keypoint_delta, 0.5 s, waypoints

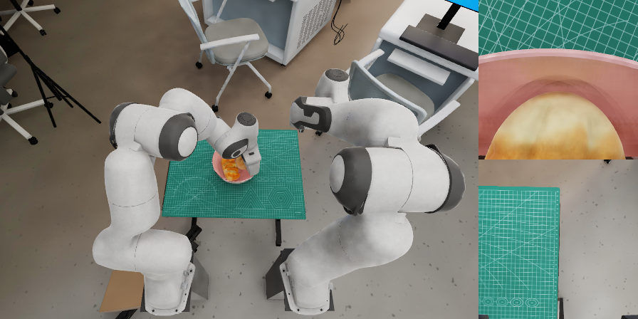R 291 883 623, -1 100 0, 100 1 0, 78. L 32 1068 589, 0 100 -3, 36 -3 -93, 64. Camera 1137, 1 87 49, 100 -1 0

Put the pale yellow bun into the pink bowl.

R500500500499500500499500500 L499501500501502512502497503
